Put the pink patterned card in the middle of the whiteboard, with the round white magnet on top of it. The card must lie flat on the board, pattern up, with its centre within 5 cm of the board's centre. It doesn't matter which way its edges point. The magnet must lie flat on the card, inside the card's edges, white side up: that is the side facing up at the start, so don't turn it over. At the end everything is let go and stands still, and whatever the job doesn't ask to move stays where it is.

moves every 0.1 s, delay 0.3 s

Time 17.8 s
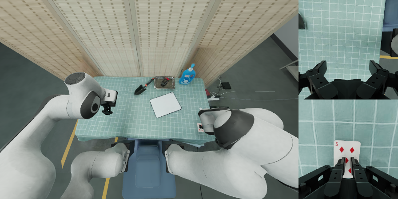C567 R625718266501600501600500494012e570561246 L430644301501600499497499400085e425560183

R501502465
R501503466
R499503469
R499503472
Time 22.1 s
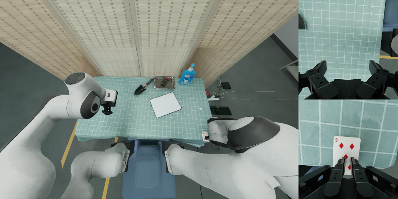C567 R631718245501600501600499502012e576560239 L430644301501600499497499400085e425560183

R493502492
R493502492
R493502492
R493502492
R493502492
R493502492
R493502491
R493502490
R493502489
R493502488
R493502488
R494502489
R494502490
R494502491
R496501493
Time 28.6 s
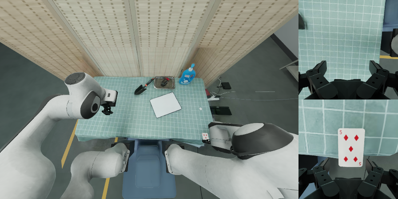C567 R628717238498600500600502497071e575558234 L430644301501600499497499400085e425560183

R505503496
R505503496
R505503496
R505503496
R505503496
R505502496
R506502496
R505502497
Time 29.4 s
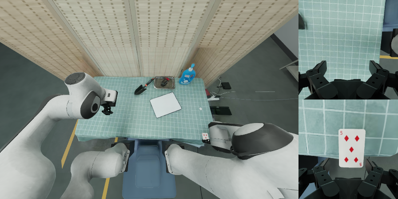C567 R628717238498600501600502497071e575558234 L430644301501600499497499400085e425560183

R504502498
R504502498
R504502498
R504502498
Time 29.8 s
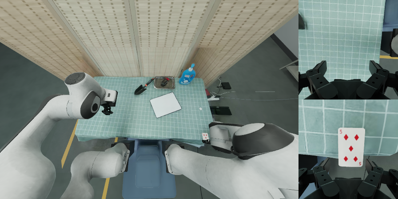C567 R628717237498600501600502497071e575558234 L430644301501600499497499400085e425560183

R504502498
R503501499
R502501499
hold
hold
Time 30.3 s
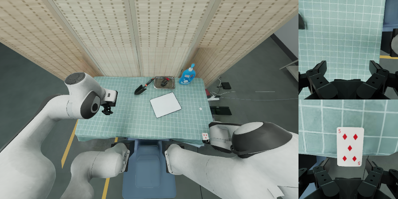C567 R629718237499600500600501498071e576558235 L430644301501600499497499400085e425560183

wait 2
R500503500
R500506500
R500509500
R501510499
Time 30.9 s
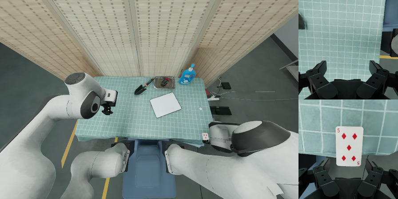C567 R629718237499600500600501498071e577559236 L430644301501600499497499400085e425560183

R502509499
R502508499
R502506499e511504499
R502505500e510503496
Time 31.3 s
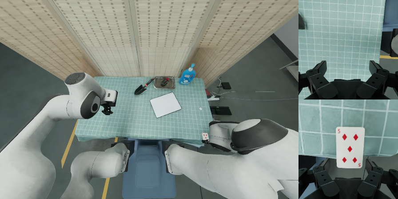C567 R629720237499600500600501498071e579560238 L430644301501600499497499400085e425560183

R502503500
R502501499
R502500500
R502499500
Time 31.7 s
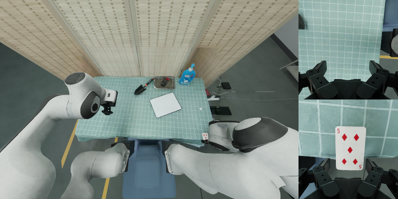C567 R629722237499600500600501497071e581561238 L430644301501600499497499400085e425560183

R502499501
hold
hold
hold
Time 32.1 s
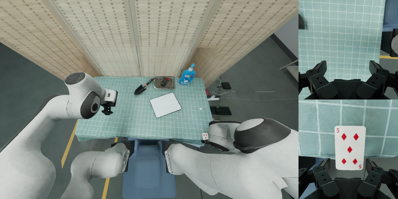C567 R629722237499600500600501497071e582561238 L430644301501600499497499400085e425560183

R502499501500500500494
R503499501500501500494
R503500501500501500495
hold
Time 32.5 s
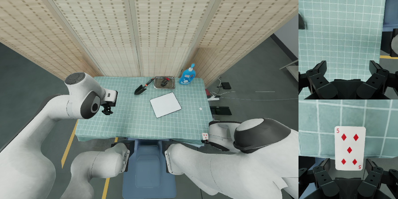C567 R629722237499600500600501499070e582561238 L430644301501600499497499400085e425560183

hold
hold
hold
hold
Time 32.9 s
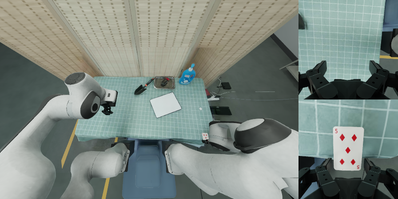C567 R630722237499600500600501498064e582561238 L430644301501600499497499400085e425560183

R499500500500501500460
R499500500500501500460
R499499500500500500460
R499499500500500500460
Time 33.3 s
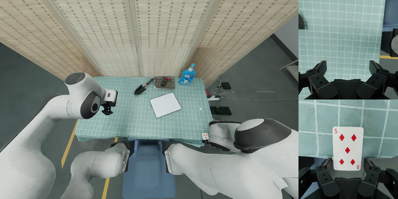C567 R630722237499600500600501498061e582561238 L430644301501600499497499400085e425560183

R499499500500500500460
R499499500500501500460
hold
hold
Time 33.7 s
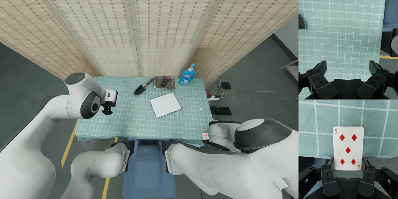C567 R630722237499600500600501498052e582561238 L430644301501600499497499400085e425560183

R499496500
R499493500
R499487500
R498482501
R494477508
R489474516503500501490
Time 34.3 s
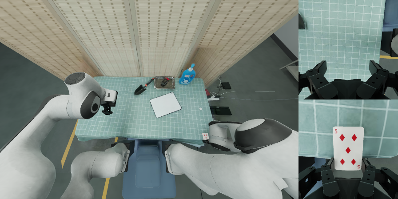C567 R631721237500600498600500497052e581561237 L430644301501600499497499400085e425560183

R484474526504500502490
R481475533505501502490
R479476539505501503490
R479477542505501503490
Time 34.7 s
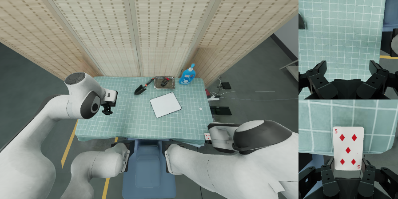C567 R634716237502600495600498498052e577559234 L430644301501600499497499400085e425560183

R479478546505501503490
R479478549505501503490
R481478553504501503490
R483478557503501503490
